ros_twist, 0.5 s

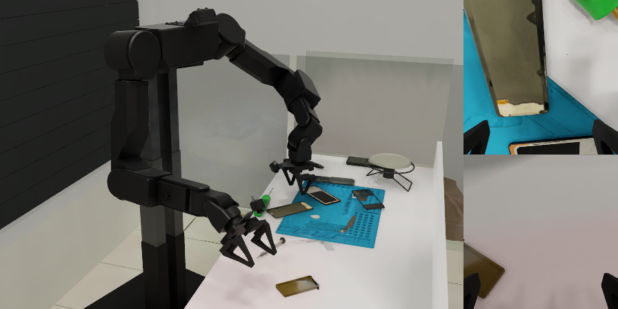R 607 -275 123, 84 -8 -53, 0 -99 15, 99. L 407 252 70, -1 1 -100, -86 51 2, 84. Base. Camera 1217 -1218 797, -56 75 -34, 80 60 0

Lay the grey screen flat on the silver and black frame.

right_twist: {linear: {x: 0.000, y: 0.000, z: 0.000}, angular: {x: 0.00, y: 0.00, z: 0.00}}
right_gripper: {position: 0.099}
left_twist: {linear: {x: 0.004, y: -0.080, z: -0.026}, angular: {x: -0.02, y: -0.02, z: 0.14}}
left_gripper: {position: 0.085}
cmd_vel: {linear: {x: 0.000, y: 0.000}, angular: {z: 0.000}}
